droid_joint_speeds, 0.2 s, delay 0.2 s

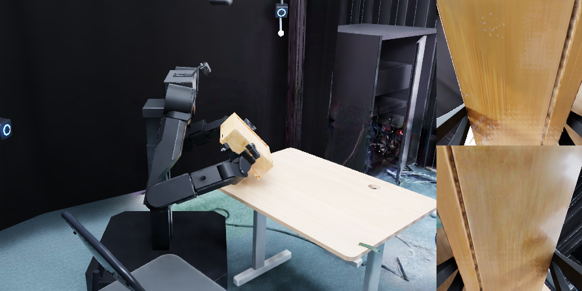R joints 11 31 -6 -120 17 51 -46, 372 -139 163, 23 96 18, 67 -29 68, 89. L joints -3 -22 -4 120 -21 -56 38, 379 59 162, 14 -98 16, -70 -22 -68, 88. Torso joints 180. Base. Camera 256 -1772 785, 0 94 -34, 100 0 0

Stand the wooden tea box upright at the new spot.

[-0.38, 0.09, 0.20, 0.31, -1.20, 0.44, 1.12, 0.51, 0.00, 0.12, 0.25, -0.13, 1.24, -0.35, -1.30, 0.53, 0.000, 0.000, 0.000, 0.00]
